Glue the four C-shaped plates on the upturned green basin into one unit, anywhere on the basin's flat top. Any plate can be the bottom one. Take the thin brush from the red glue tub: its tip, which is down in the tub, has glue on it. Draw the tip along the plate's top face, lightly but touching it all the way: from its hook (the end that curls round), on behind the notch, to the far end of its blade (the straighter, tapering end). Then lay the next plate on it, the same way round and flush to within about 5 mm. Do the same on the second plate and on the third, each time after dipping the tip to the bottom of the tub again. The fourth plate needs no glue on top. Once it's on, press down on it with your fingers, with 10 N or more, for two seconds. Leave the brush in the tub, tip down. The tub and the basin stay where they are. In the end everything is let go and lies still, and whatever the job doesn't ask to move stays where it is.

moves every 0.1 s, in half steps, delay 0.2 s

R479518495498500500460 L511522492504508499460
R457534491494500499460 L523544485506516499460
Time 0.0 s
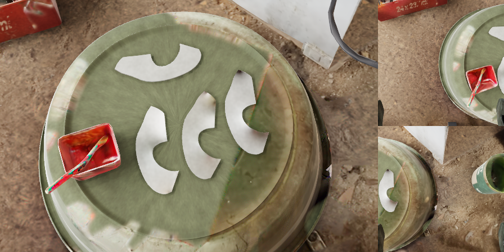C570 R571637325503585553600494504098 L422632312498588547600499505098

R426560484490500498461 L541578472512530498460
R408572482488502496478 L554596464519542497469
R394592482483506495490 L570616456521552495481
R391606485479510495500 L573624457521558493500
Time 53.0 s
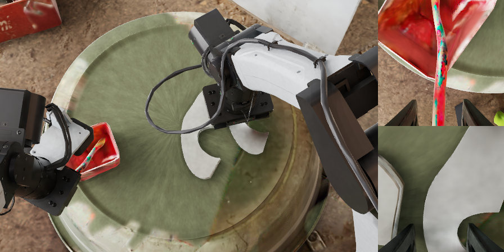C570 R518720329504600508598495520045 L446697298510599513587497450040

R503502496 L498400524512506500500
R503502496 L476392510512508500500
R503504496 L453388501510508500500
R503502496 L452412497508504499500
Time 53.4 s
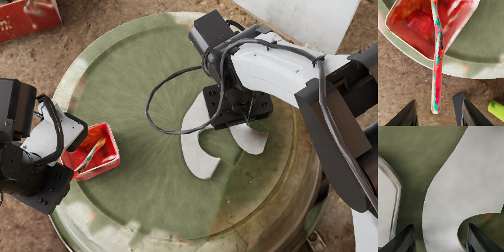C570 R518720329504600508598495520045 L445684296510599511587497451040

R503502496 L464440498507504497500
R503502496498500500460 L484468502505506497500
R503502496498500500460 L497480508505508497500
R503502496498500500469 L504482511507508497500
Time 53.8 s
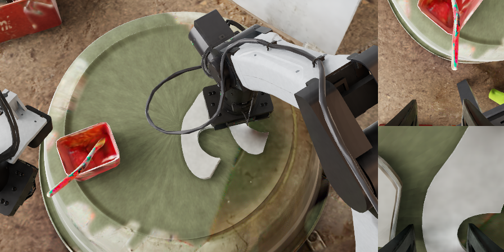C570 R519720329505600508598494520031 L437674293508599511588498453040

R501504496498500502469 L504482511507506497500
R501502496498500502469 L504482511507504497500
R491454507503502505490 L504484511505504497500
R481406515511502510490 L505488509505502497500
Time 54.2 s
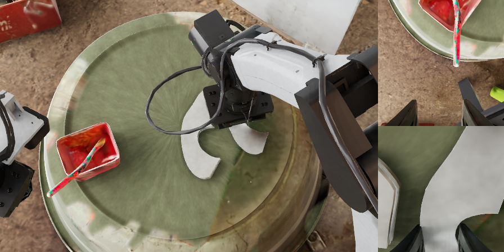C570 R519720329505600508598494520031 L437674293509599512587498451040

R445384504512512512490 L503494505
R401370501520520517490 L502498502
R376410479514528512490
R379456461505536507490
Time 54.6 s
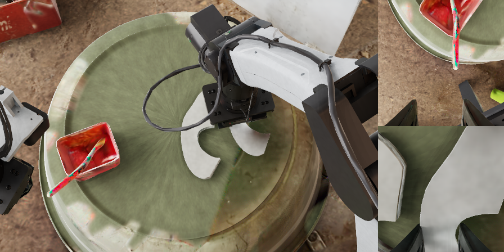C570 R514710326505600507598494518031 L438672294510599513587498450040

R424498470499534504490
R464530482498528502490
R491528495498520500490
R496518497500512500490
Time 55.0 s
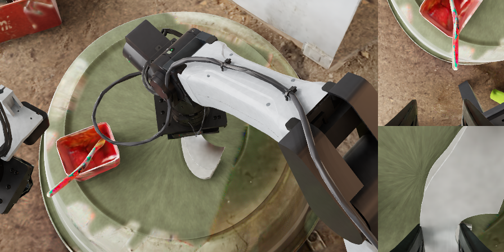C570 R499709319504600507600495507031 L438672294510599514587498450040

R496508501502508502490
R496506501
R496502501
hold
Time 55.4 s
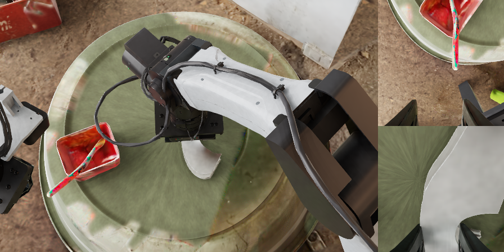C570 R499712319505600507600495502031 L438672294510599514587498450040

R496498501
R496498501
R496496501
R498498502
R498498502
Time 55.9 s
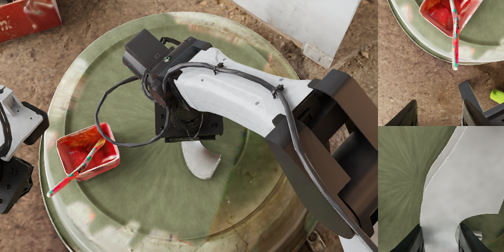C570 R499712319505600507600495502031 L438672294510599514587498450040

R498498500
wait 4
R502508502500498500490
R503520505498496500490
R502524500
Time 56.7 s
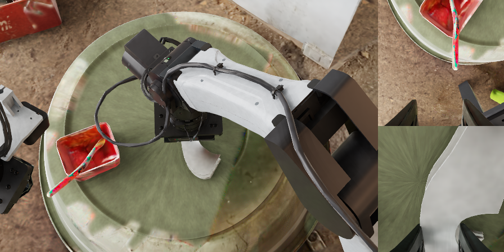C570 R498712319504600507600496501031 L438672294510599514587498450040

R503526496496494499490
R505520497
R504516499
R504512499
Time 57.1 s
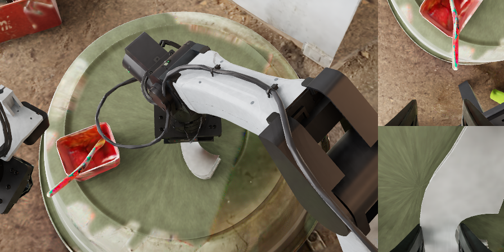C570 R498715320504600508600496502031 L438672294510599514587498450040

R504512499498498498490
R506510499
R504508501
R504508499
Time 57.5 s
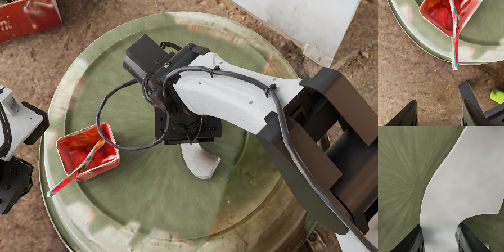C570 R498716320504600508600496502031 L438672294510599514587498450040

R504506501
R502504500
hold
hold
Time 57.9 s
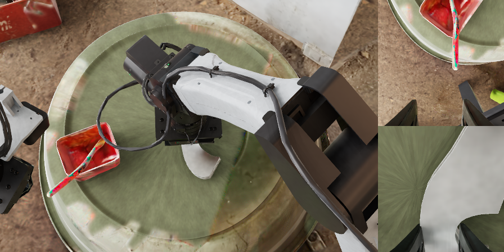C570 R498716319505600507600495503031 L438672294510599514587498450040

hold
hold
R500500500500498500515
R500500500500500500515
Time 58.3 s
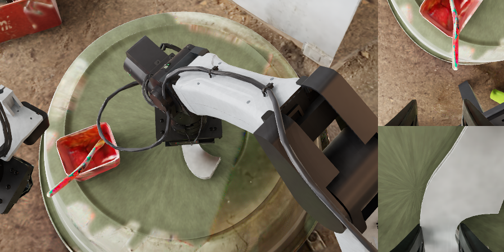C570 R498717319505600507600495503031 L438672294510599514587498450040

R500500500500500500513
hold
hold
hold
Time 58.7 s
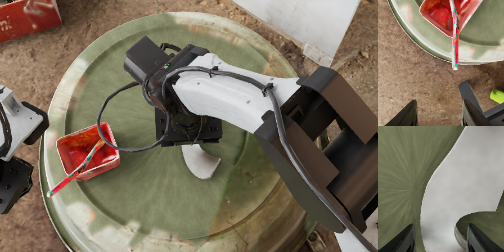C570 R498717319505600507600495504045 L438672294510599514587498450040

R491464509505500505500
R481428515511500510500
R486444524509500507464
R489464535507502507464
R493480533505500505483
R497488530
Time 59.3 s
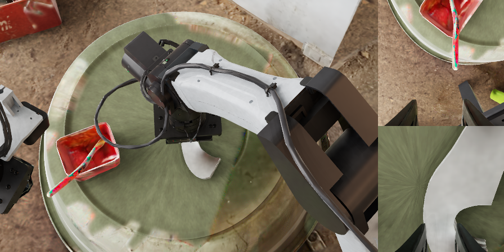C570 R497713320504600507600496504009 L438672294510599514587498450040

R502510516500500500500
R507528505
R521548485491500493500
R535564469484500485500
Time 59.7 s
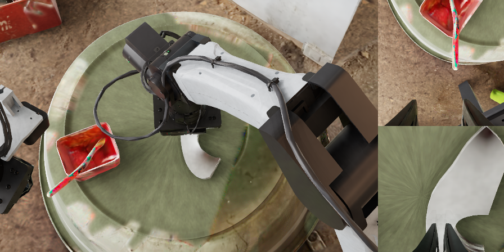C570 R498714323504600508600496504008 L438672294510599514587498450040

R545574456479500481500
R557590444473500476500
R557588446473500476500
R555586448473500476500
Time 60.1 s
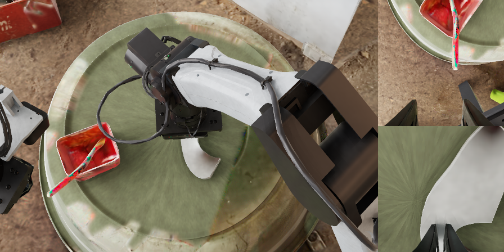C570 R498717322505600507600495504008 L438672294510599514587498450040

R554584450475500476500
R552580451477500478500
R552580451477500478500
R552582449475500478500
R554584450475500476500
R554582450475500476500
R552580449475500478500
R552580451475500478500
R552580451475500478500
R552580451477500478500
R550580451477500478500
R552580451475502478500
R554582450475500476500
R552580451475500478500
R552580451477502478500
R550580451477500478500
R552582449475500478500
R554582450475502476500
R552582449475502478500
R552580451475502478500
R552580451475502478500
R552580451477502478500
R552580451477500478500
R552582449475502478500
R554582450475502476500
R554582450475502476500
R552582451475502478500
R552580451477502478500
R517514484493500495500
R481452515509500509500
R486438512507500507500
R488418510507500507500
R512404488507500507540
R534394465507500507540
R560396436507500507520
R577408419505500505500
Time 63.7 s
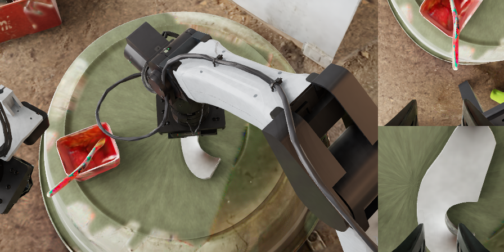C570 R502707319506600505600493504047 L438672294510599514587498450040

R568440429502500502500
R548466451500500500500
R524486473
R514492486
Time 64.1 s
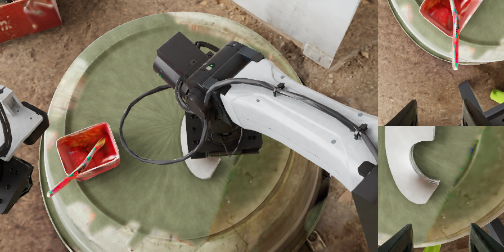C570 R513696307506600506600494504049 L438672294510599514587498450040

R505486495
R505486497
R503484496
R503484496
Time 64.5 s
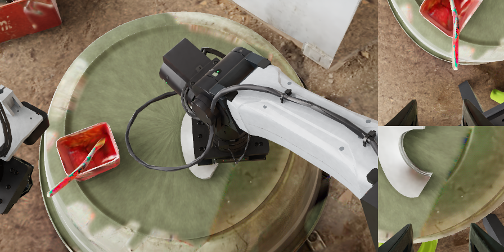C570 R514697306508600504600492505049 L438672294510599514587498450040

R502486498
R502494498
hold
hold
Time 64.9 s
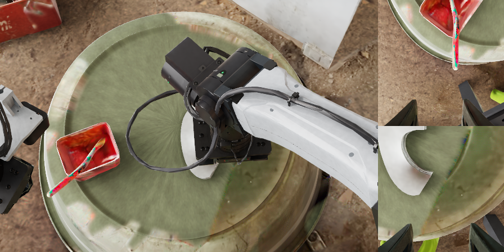C570 R514695305506600506600494504049 L438672294510599514587498450040

hold
hold
hold
hold
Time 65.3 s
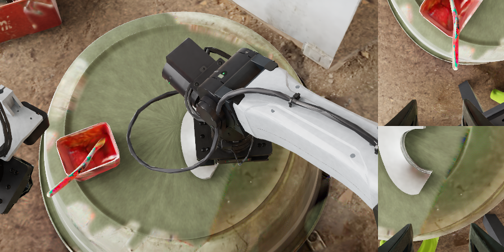C570 R515695305506600505600494504049 L438672294510599514587498450040

hold
hold
hold
hold
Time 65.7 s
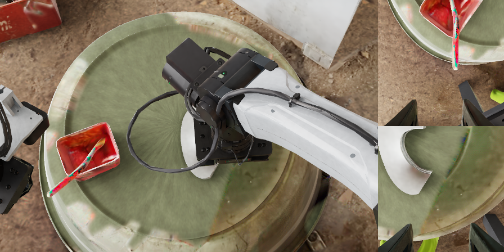C570 R515695305506600505600494504049 L438672294510599514587498450040

hold
hold
hold
hold
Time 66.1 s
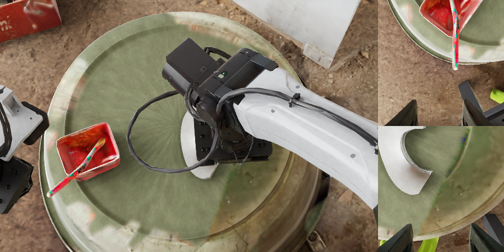C570 R515695305506600505600494504049 L438672294510599514587498450040

done
